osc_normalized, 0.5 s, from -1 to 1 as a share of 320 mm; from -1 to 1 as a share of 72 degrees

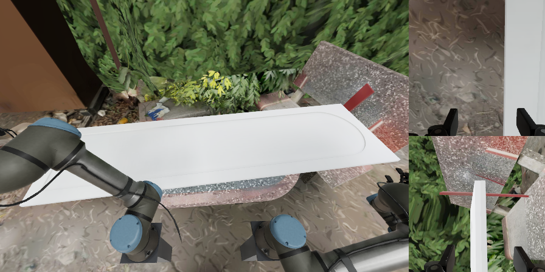R 280 -1008 105, 97 -21 -8, -7 2 -100, 67. L 307 966 209, 0 0 -100, 10 -99 0, 66. Camera -129 8 911, 65 0 -76, -1 -100 -1

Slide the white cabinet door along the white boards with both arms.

[0.000, 0.000, 0.001, 0.000, 0.000, 0.000, -0.52, 0.000, 0.000, -0.001, -0.002, 0.000, 0.000, -0.52]
